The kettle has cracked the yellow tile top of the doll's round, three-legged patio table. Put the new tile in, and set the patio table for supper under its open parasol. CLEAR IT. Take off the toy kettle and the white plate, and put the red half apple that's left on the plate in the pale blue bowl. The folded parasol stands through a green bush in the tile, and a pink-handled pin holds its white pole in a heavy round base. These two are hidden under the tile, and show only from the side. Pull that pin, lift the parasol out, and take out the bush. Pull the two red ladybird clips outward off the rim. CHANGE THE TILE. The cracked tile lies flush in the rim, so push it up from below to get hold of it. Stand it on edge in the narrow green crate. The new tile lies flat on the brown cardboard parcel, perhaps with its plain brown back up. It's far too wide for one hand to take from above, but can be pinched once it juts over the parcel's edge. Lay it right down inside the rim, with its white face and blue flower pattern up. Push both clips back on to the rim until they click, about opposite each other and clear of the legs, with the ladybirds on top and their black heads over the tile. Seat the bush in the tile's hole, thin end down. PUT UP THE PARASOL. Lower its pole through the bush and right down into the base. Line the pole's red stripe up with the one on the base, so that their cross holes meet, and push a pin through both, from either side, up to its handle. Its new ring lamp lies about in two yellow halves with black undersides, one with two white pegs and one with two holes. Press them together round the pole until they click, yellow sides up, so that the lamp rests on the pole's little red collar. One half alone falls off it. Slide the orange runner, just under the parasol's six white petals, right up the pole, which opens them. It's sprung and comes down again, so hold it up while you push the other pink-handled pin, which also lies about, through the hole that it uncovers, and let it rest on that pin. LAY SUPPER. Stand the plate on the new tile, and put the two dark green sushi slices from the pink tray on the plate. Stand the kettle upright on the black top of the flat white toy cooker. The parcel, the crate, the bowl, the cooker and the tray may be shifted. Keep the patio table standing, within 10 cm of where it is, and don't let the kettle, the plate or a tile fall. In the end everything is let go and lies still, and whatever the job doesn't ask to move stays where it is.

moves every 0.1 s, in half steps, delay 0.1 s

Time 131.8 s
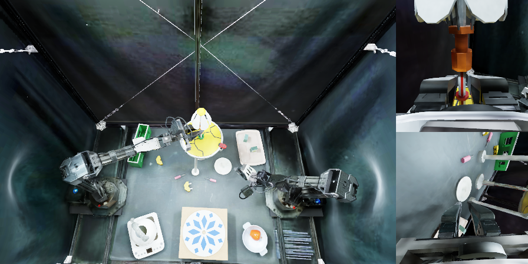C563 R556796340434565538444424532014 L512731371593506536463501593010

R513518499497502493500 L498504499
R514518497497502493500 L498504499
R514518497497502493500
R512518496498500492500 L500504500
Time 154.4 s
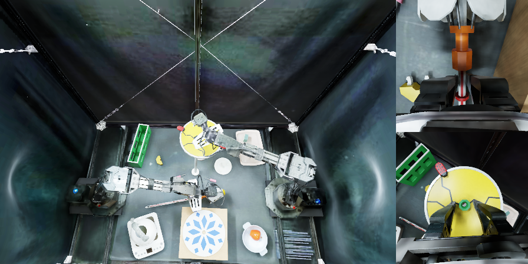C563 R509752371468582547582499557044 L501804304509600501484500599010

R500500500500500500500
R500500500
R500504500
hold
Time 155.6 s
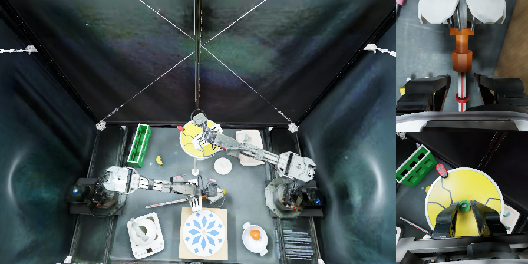C563 R508752372467582547582500557027 L502804304510599502484500599031

L496500499
L497498498
L497498498
L498494499
L500490500
L503474499499502497500
R504502501 L506460499
L508440498
R503504499 L509424497499502494500
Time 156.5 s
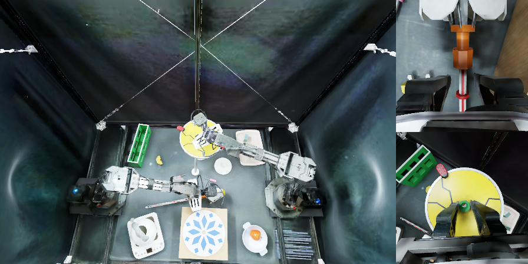C563 R508752372467582547582500558027 L501803304509600502484500599031

R502494501 L508408496499504490500
R500486500 L508400496499504487500
R502488501 L508424496499502490500
R499480504 L505424496499504487500
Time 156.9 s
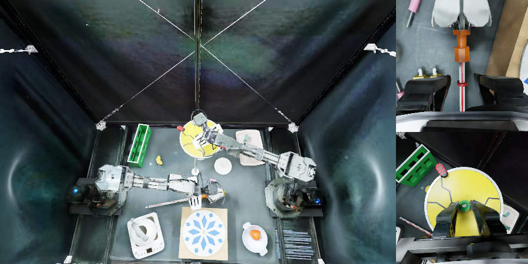C563 R508752371468582547582499557027 L501791304511599501485501599031

R496464507503502502490 L503414499501506484500
R496462507 L506404499499506480500
R499460497 L503400499500508478500
R501460488 L498400499501508477500
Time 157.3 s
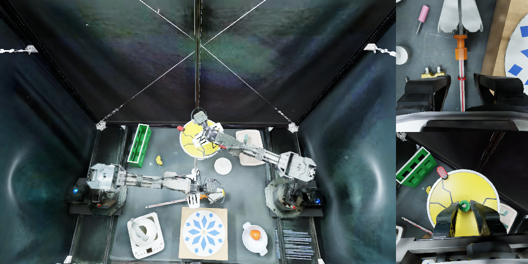C563 R509749372468582547583499556027 L501779304518598501488502599031

R502458482 L497400498501508477500
R517460461503500502490 L494410501502508479500
R533462440 L498422503502506479500
R532470444503502502490 L499440502501504484500
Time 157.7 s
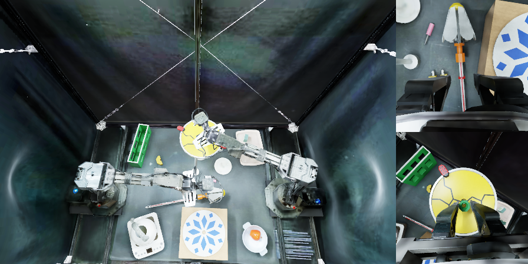C563 R511745368470582548583498556027 L501765304530595500492503600031

R535482444 L501446503500504486500
R543492439504504501490 L501446503502504487500
R547496433505504503490 L502440504501504484500
R533494450 L502450504502502487500
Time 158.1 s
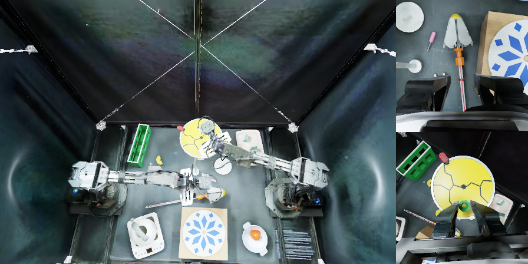C563 R517744357470582549584498554027 L501757304536593500494503600031

R533504457 L499438504502504482500
R538516458503502502490 L497418505501506477500
R542522448505502503490 L497402505502506472500
R528512461 L498424503502504479500
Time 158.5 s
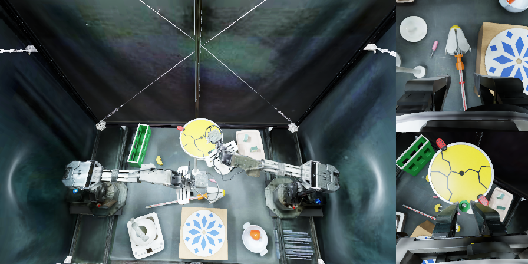C563 R524746348470581551585498553027 L500748305544590499497503600031

R525528466504498501490 L496428502502506479500
R532544471506502502490 L495420504504506476500
R534556467507502500490 L493410503503506473500
R532562471 L493424503503504478500
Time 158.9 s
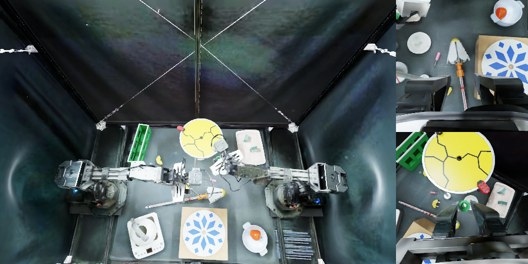C563 R529753342470579553586498552027 L499737305554584498500502600031

R528568476 L496440502501504481500
R528570480 L496450502500504486500
R520550484 L501462503501502488500
R518546488504498498490 L501474503500500493500
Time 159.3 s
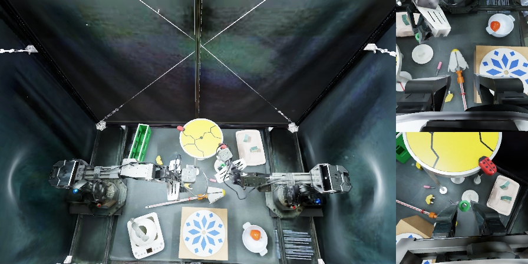C563 R535765337470579554586497552027 L498728305561579497503501600031

R518552491 L502480501502500494500
R521560487 L502484501
R523564487 L503486499
R526570486502496497490 L503488499
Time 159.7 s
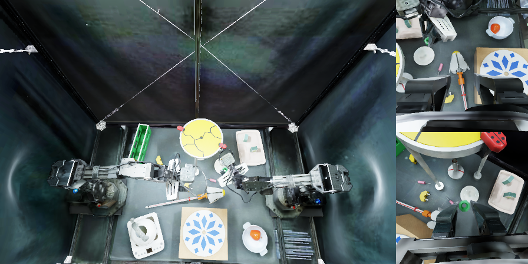C563 R539774335470578555586497552027 L497727305562578498502501600031

R530576487501494496490 L504488498
R533580486501494496490 L503486499
R524558489 L503488499
R525558488501496496490 L504486498
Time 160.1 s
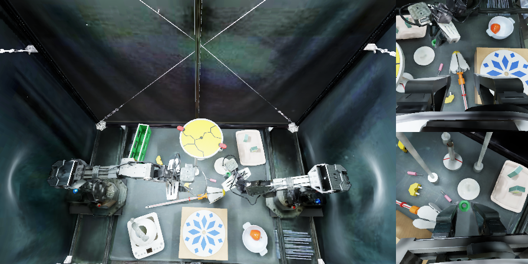C563 R544786333469579553585498553027 L497727305562578498502500600031

R528558487499496494490 L503486499
R528558487499496494490 L503488499
R524550489 L503488499
R518534495501496496490 L504488498
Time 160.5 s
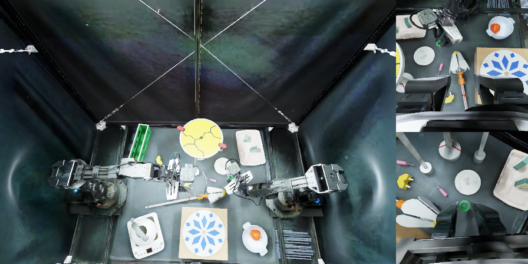C563 R548794330468580552584498554027 L497727305562578498502500600031

R514528497501496496490 L504488498
R511526498 L504488498
R512528496499498497490 L504486498
R512524496 L503486499
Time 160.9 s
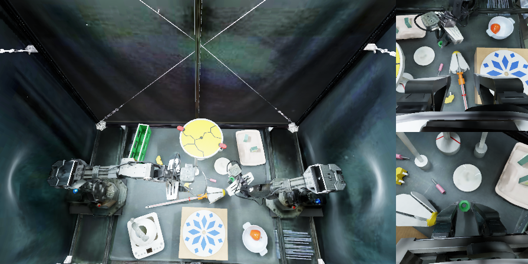C563 R550799329468580551583499555027 L497727305562578498502500600031

R513522499 L503488499
R511522498501498496490 L503488499
R508518498 L504488498
R508518498 L504488498
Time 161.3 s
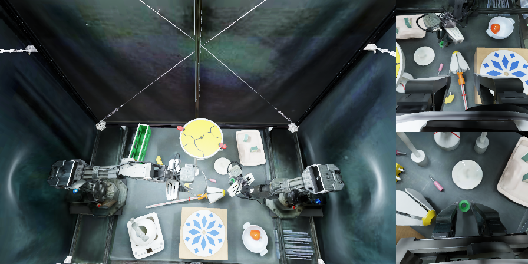C563 R551801329467581549583499556027 L497727305562578498502500600031

R506518499 L503488499
R507514500 L503488499
R504510501 L503488499
R506508502 L503488499
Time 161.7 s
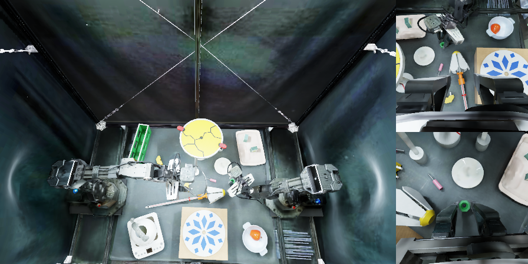C563 R551803328467581549583499556027 L497727305562578498502500600031

R506506502 L503488499
R506506502 L504488498
R506506502 L502488497
R504506501 L502490497
R504506501 L502490501
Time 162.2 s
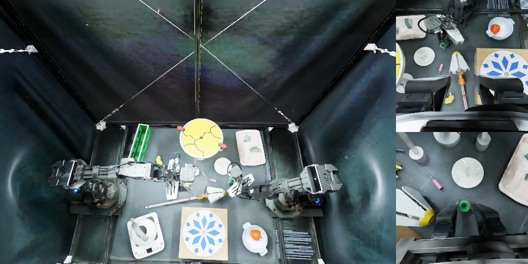C563 R551803328467581549582499557027 L498726305563578498502500600031

R507508500 L503492499
R504506501 L501492498
R506506502 L503492499
R506506502 L503494499
R506506502 L503494499
R506506502 L503494499
R506506502 L503492499
R504506501 L503494499
R502504501 L503494499
L503496499
L500494500
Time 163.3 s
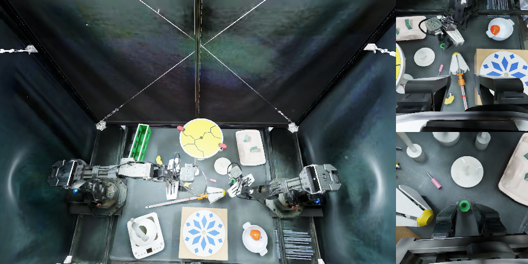C563 R552804328468581549582498557027 L498726305563578498502500600031

L500494500
L500494500
L501494498
L501496498
L500494500
L501494498
R506502499497500501490
R508504498 L501496498
R513508499496500499490 L501496498
R512510503 L501496498
R511510502
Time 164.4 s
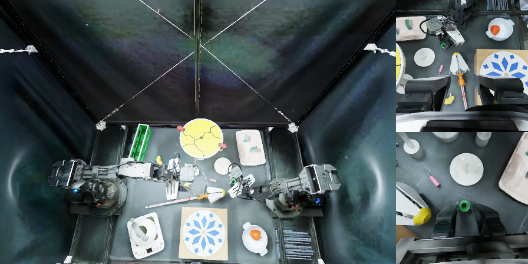C563 R553805328468582548582498557027 L498726305563578498502500600031

R507510504 L501496498
R505516503 L501496498
R505512503 L501496498
R506512506 L500496500
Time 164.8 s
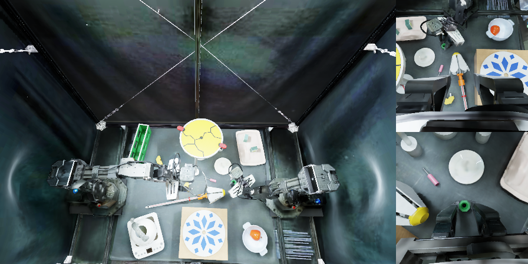C563 R554807328468582548582499557027 L498726305563577498502500600031

R505514503 L501496498
R500500500500500500490 L501496498
R500500500 L501496498
R500500500
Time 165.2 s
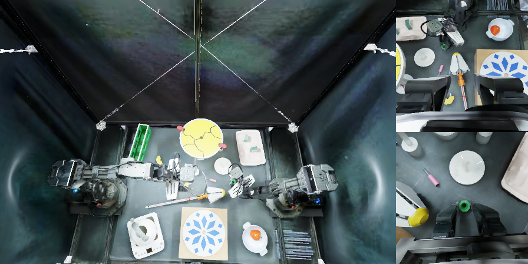C563 R553807328467581548582499558027 L498726305563577498502500600031

R501498503 L501494498
L501496498
hold
hold
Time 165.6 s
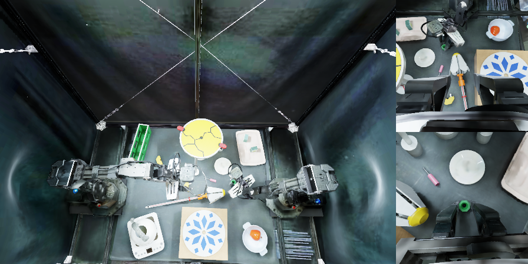C563 R553807328467582548581499558027 L498726305563577498502500600031

hold
R499498502501502503518 L499500509499496502524
R499498502501502503518 L495500518498492503524
R499498502502500501514 L492510541496482509513
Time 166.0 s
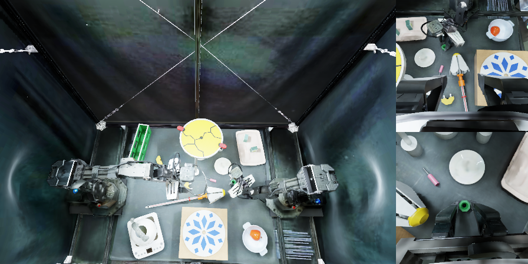C563 R553807328467582548582499557036 L498725306563577498502501600048

L491516561496472514500
R502496501 L492520581497464515500
R502494501 L490524587496462517500
R502492501 L493520568497472512500
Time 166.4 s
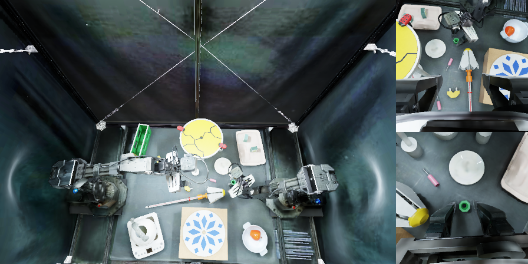C563 R553807328467581548582499557044 L496726315558581506485503599055

R499478497 L491520568497472512500
R498466496 L489520574496466514500
R494468494 L491518564497472512500
R494462491 L490520570498470511500
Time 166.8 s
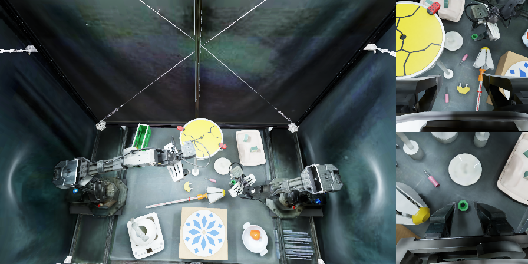C563 R554804328468581549582498557044 L494727327552584515467504594055

R499454487500498500500 L486520575498466511500
R498460489 L488520564496472509500
R495462497502494494500 L486518568496470509500
R493458507502492489500 L485520574495466511500
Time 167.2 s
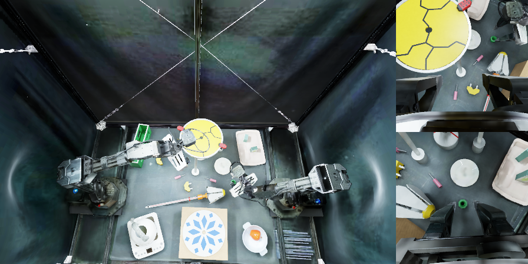C563 R554797327469582549582497558044 L492729338545587522451504587055

R492464509501494491500 L487520563498472511500
R491464518501492488500 L483520568498470511500
R488460526501486484500 L481518572496466509500
R486464524501488488500 L482520563496470509500
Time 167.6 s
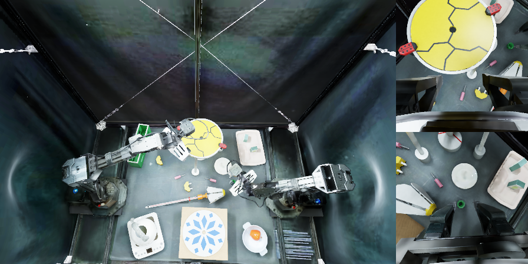C563 R553792329473584548576488564044 L490730349537589528436503576055

R487464527501488488500 L478518569497468508500
R486460529500482486500 L477520574497466508500
R485462526499486490500 L481516562498472506500
R486462529497486486500 L476518568498470506500
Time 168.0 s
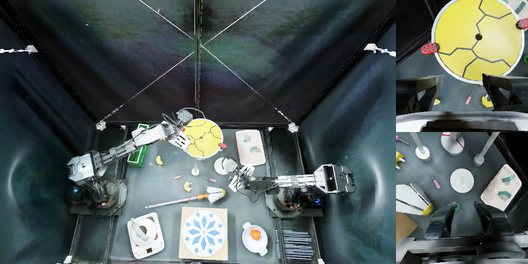C563 R552786334477586545567480572044 L487732360529590533422502563055

R485456533498478482500 L475518574497464508500
R488466526497484486500 L477520559497472508500
R490462529494484487500 L478516551498478506500
R487452534494474484500 L480514544499478504500
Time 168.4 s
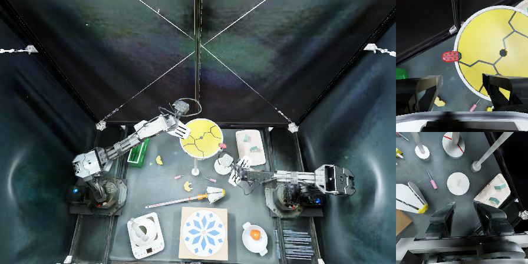C563 R551780339482589541555474580044 L484734370521591536412501548055

R487444544492470483500 L487514534499482504500
R489442546489468483500 L488510526499488504500
R490440544487466487500 L493508514499494504500
R488440543486464488500 L494508508
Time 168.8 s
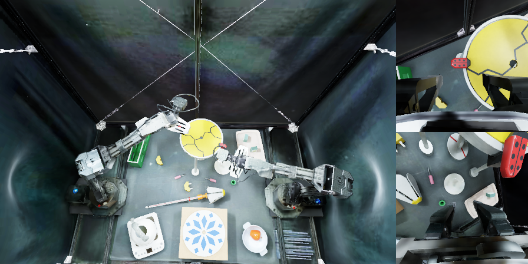C563 R550771346485593533533473591044 L482735375517591538409500541055

R490442541487464491500 L496510507
R489444538487464491500 L494508506
R490446537486464493500 L494510506
R487444534486462496500 L494506506
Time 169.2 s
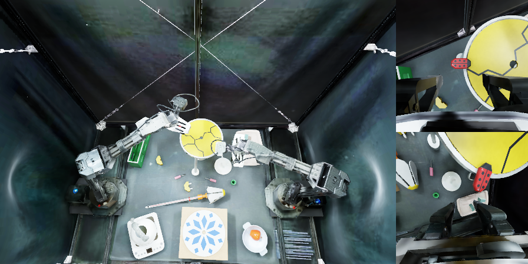C563 R550762353487597522506479598044 L482735375517591538409500541055

R486446532486462500500 L494510506
R485448526484462502500 L494510506
R483452522486462503500 L496508507
R479452517485460504500 L494510506
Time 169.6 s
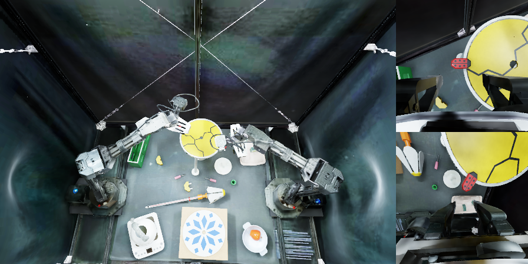C563 R548754359486599509481488597044 L482735375517591538409500541055

R477454513486460507500 L494508506
R478456512486460507500 L494510506
R476456508484460509500 L494510506
R478458504484460509500 L494510506
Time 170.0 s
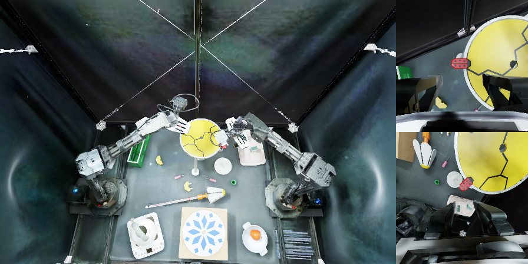C563 R545748361484599496456497590044 L482735375517591538409500541055

R476460503485460512500 L496508507
R476460501485460512500 L494510506
R478462497485460512500 L494508506
R479464496487460513500 L497508505
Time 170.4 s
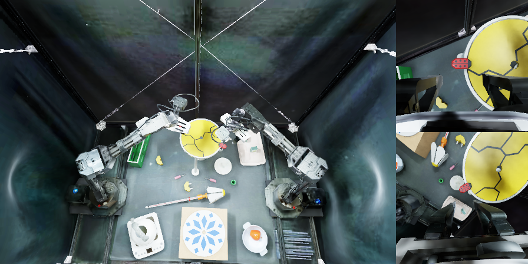C563 R542742362482597482434502575044 L482735375517591538409500541055

R485472497491474511500 L497508505
R487476498492478509500 L495506504
R488476497492476509500 L495506504
R488476497492476509500 L495506504
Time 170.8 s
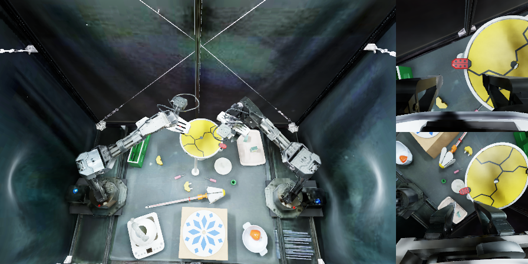C563 R539739362482594472422503562044 L482735375517591538409500541055

R491480496494484508500 L495506504
R491480496494482508500 L497508505
R491478496493478510500 L495506504
R493480496493482510500 L495506504
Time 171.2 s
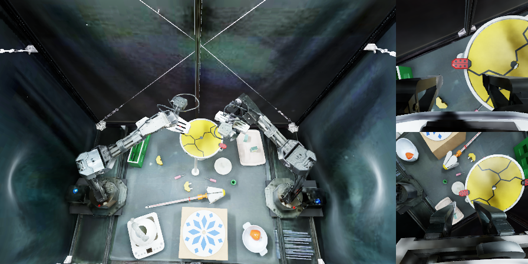C563 R537737361483592466414503552044 L482735375517591538409500541055

R495484497496486509500 L495506504
R494484498497490508500 L495506504
R495486497498494506500 L497506505
R498486496 L495506504
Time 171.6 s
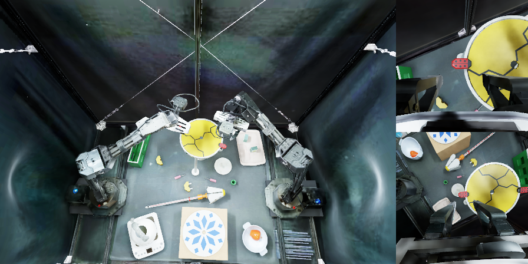C563 R537735361483591462410502544044 L482735375516591538409500541055

R499490497 L495506504
R498490499 L497506505
R498492499 L495504504
R499490497 L495506504
R499490497 L495506504
R499490497 L497506505
R499490497 L495506504
R499490497 L497506505
R498490499 L497506505
R498490499 L497506505
R499490497 L495506504
R499490497 L495506504
R499492497 L496504502
R499490497 L498504503
R499490497 L498504503
R499490497 L496504502
R499490497 L498504503
R499490497 L498504503
R498492499 L496504502
R499490497 L496504502
R498490496 L496504502
R499490497 L496504502
R499490497 L499504502
R499494494501498503515 L496504502499500502509
R498496492501498503515 L496504502499500502509
